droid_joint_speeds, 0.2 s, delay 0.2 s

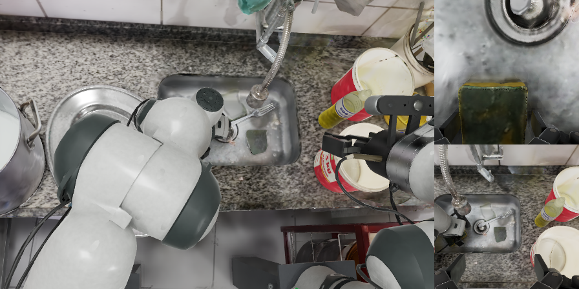R joints 9 -63 6 -163 -1 127 13, 344 -231 507, 46 0 -89, 0 -100 0, 89. L joints -33 47 2 -118 2 160 18, 458 39 6, -5 7 -100, -79 -61 0, 89. Camera 181 123 1084, 24 -16 -96, -4 -99 16

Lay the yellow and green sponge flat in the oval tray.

[0.00, 0.00, 0.00, 0.00, 0.00, 0.00, 0.00, 0.00, 0.00, 0.00, 0.00, 0.01, 0.00, 0.00, 0.00, 0.00]
